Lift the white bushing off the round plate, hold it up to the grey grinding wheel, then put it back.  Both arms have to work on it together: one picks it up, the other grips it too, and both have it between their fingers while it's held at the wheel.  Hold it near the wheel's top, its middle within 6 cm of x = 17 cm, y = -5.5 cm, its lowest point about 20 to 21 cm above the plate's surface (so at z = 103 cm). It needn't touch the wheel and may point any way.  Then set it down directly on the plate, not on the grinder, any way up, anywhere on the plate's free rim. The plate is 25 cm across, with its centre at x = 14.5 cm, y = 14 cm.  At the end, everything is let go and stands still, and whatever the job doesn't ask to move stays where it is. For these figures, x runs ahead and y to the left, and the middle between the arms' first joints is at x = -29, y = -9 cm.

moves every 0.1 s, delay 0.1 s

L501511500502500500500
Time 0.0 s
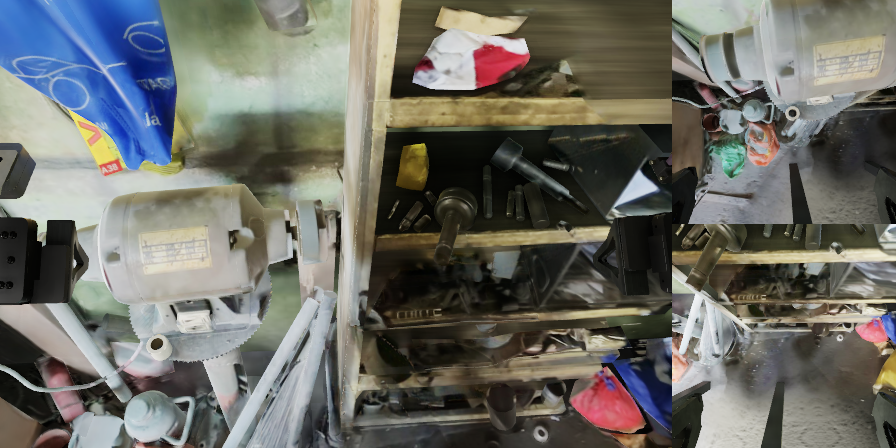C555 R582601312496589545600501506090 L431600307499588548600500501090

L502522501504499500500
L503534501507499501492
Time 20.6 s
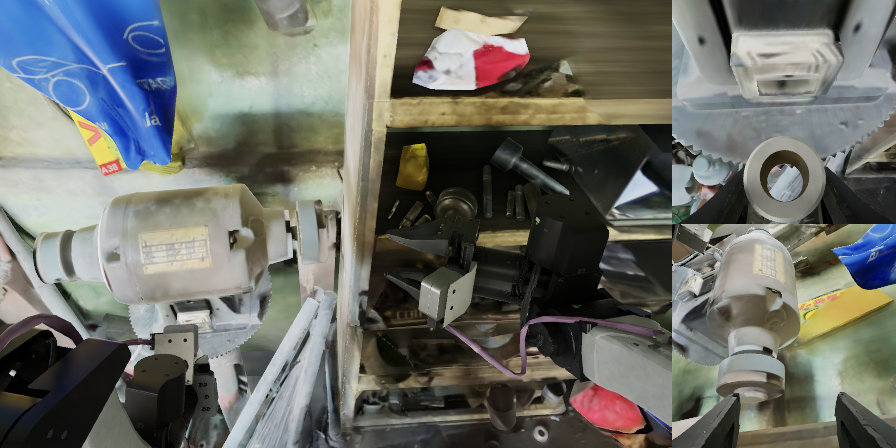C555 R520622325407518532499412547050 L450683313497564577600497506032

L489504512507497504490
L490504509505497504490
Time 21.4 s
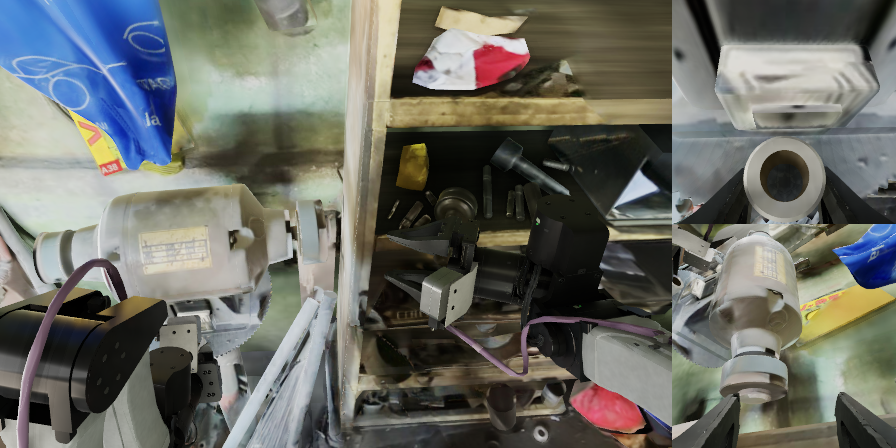C555 R521622325407518531499413549050 L450687319496560580600496508039

L491502494500498505521
L491502494500498505500
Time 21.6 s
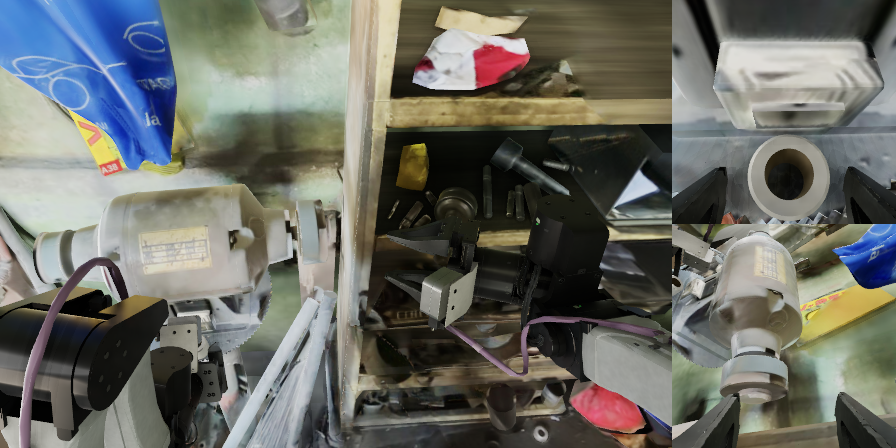C555 R521622325407518531499413549050 L450687318496560580600496508059

L492501494500499505500
L492501494500499505500
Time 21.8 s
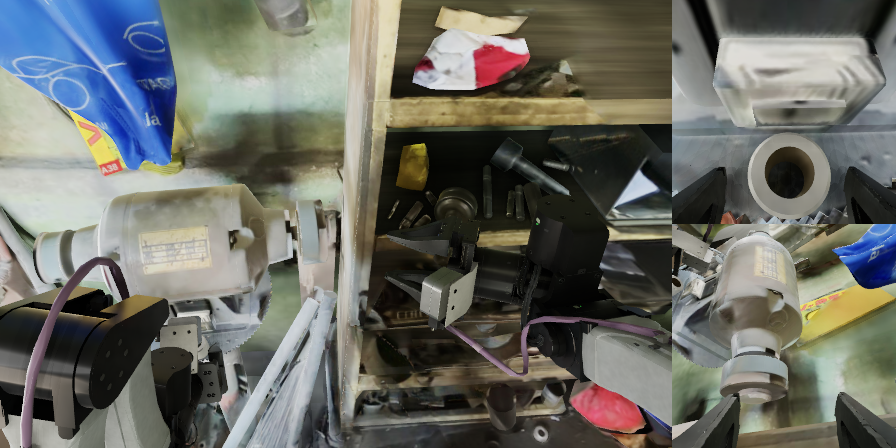C555 R521622325407518531499413549050 L450687318496560580600496508060

L493491488500499505500
L493482482500498505500
L494469478500498505500
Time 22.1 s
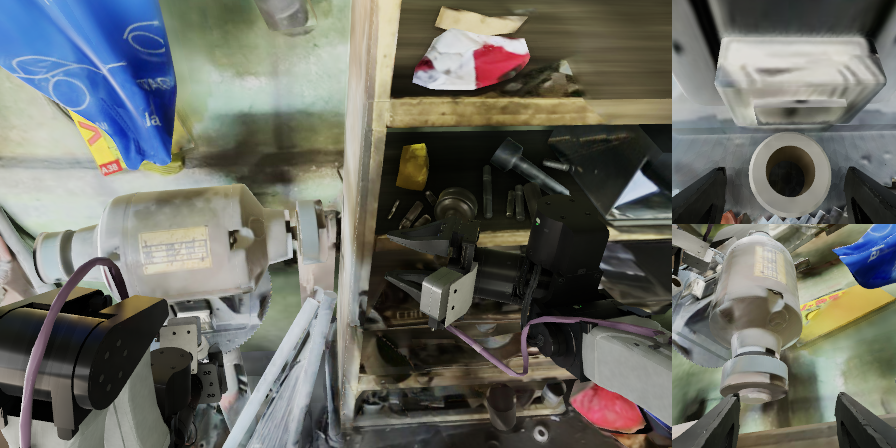C555 R521622325407518531499413549050 L449685318496560580600496508060

L495464478500498505500
L494471478498498505500
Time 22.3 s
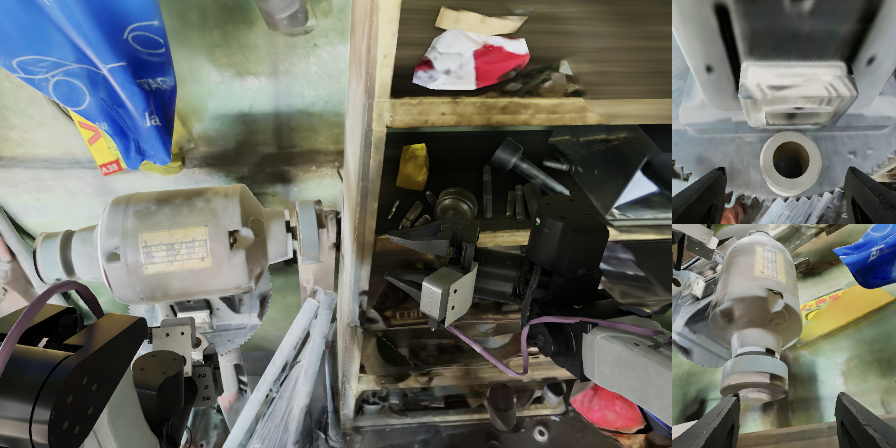C555 R521622325407518531499413549050 L450676316496557582600496507060

L493484476495498505500
L491498474491497506500
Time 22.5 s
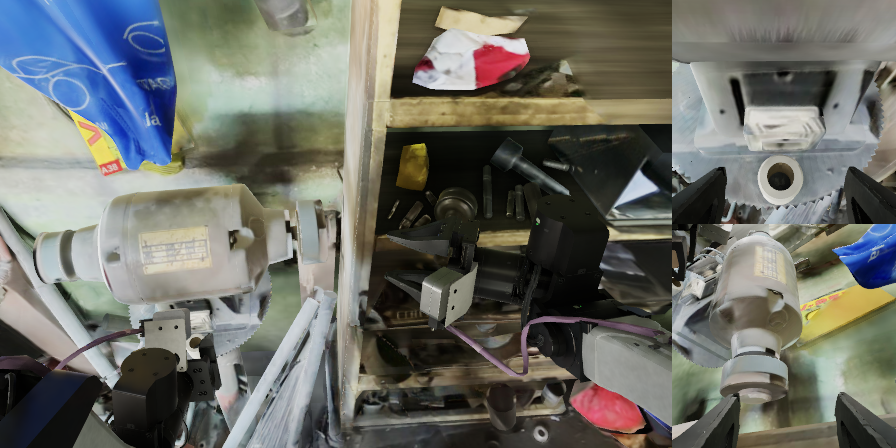C555 R521622325407518531499413549050 L450669316497553585600494507060

L491504475490497506500
L492505478491497506500
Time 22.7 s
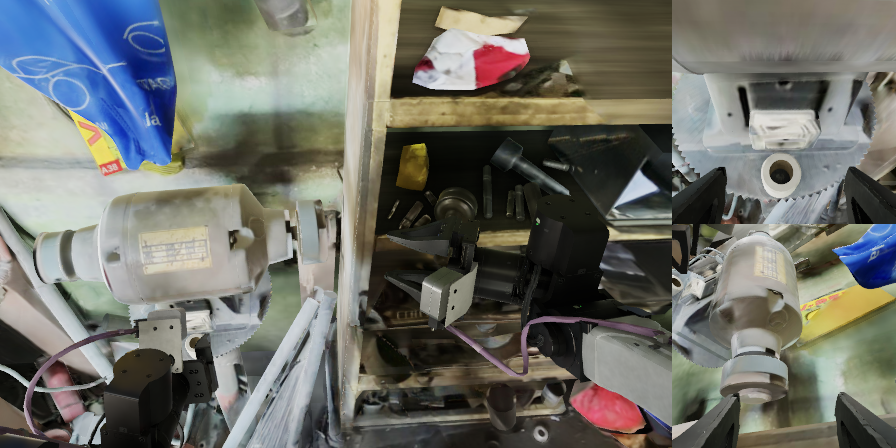C555 R521622325407518531499413549050 L450667314497554584600495507060

L491505481492497506500
L491506483493497506500
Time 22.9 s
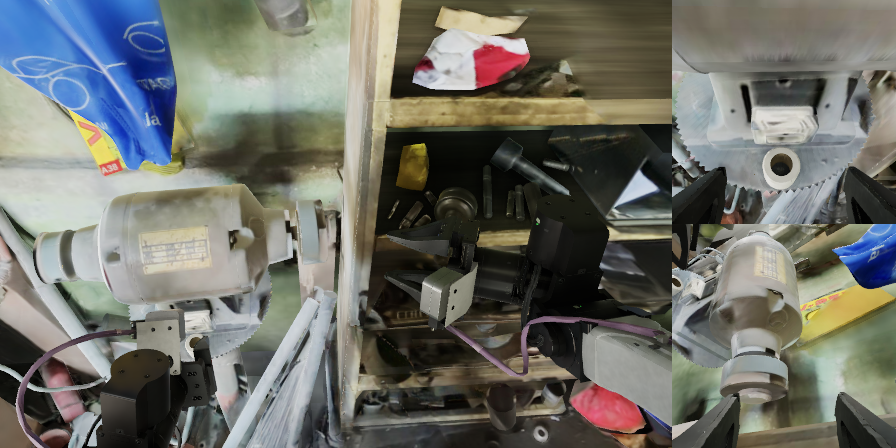C555 R521622325407518531499413549050 L450665312497556583600495507060

L491504485494497506500
L492502488496497505500
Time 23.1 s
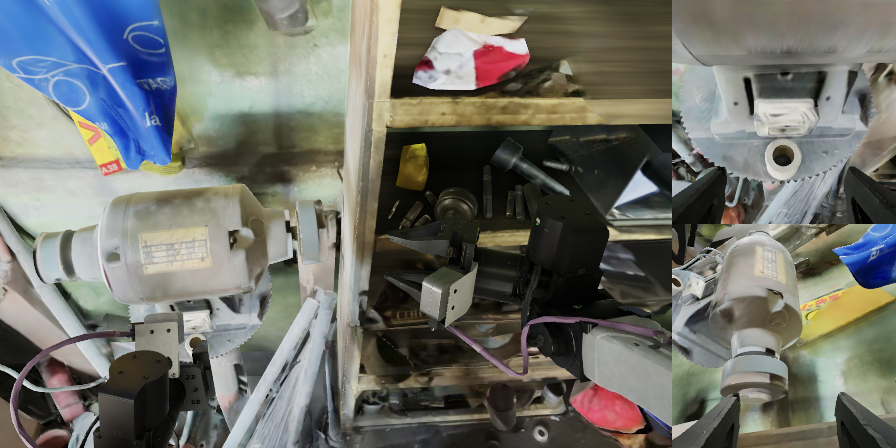C555 R521622325407518531499413549050 L450665310497558581600496507060

L492499490497497505500
L492500493498497505500
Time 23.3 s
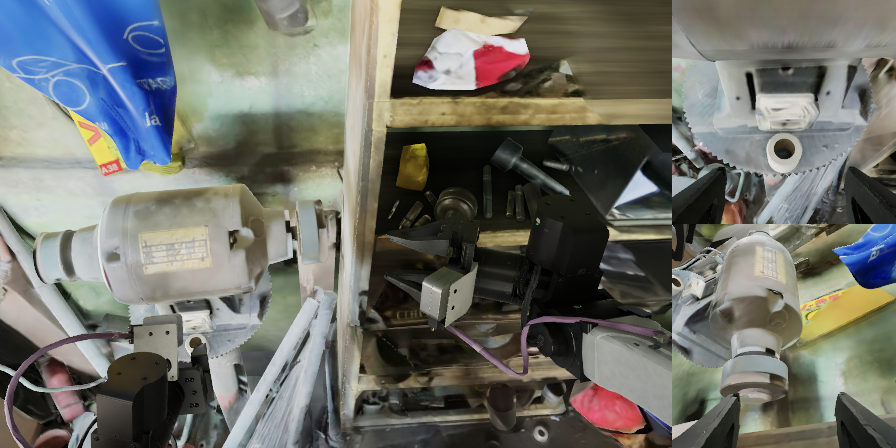C555 R521622325407518531499413549050 L450664309496559581600496507060

L492502495498497505500
L493503497499497505500
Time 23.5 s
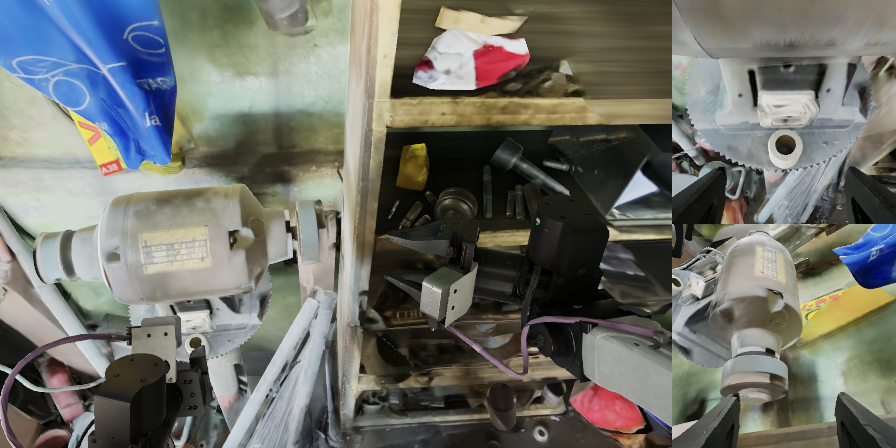C555 R521622325407518531499413549050 L450664308496560580600496507060

L493501498500497505500
L493499500501498505500
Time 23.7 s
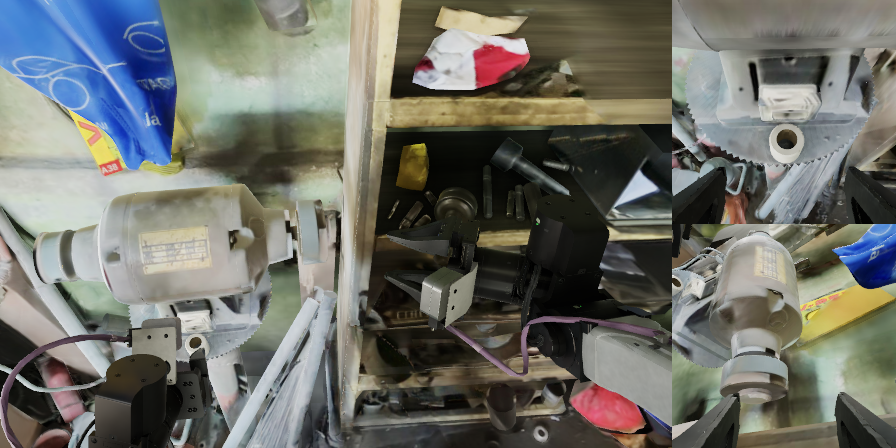C555 R521622325407518531499413549050 L450665308496561579600497507060

L492499500501497505500
L492499500501498505500
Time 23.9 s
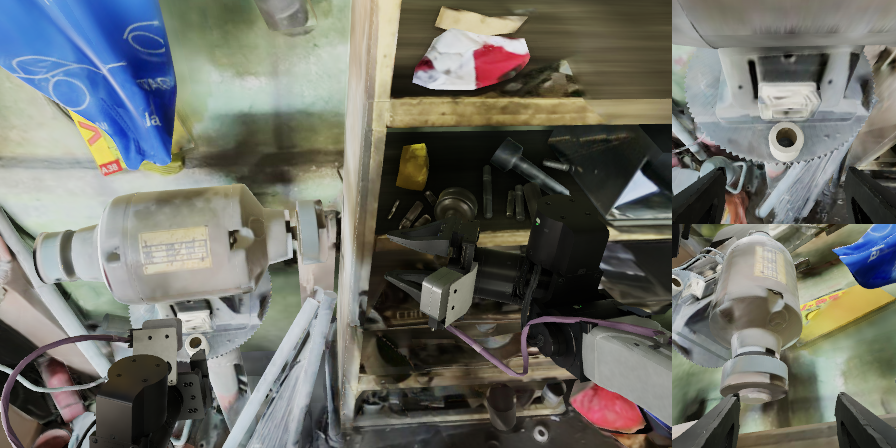C555 R521622325407518531499413549050 L450665308496561579600497507060

L493498501502498505500
L493498501502498505500
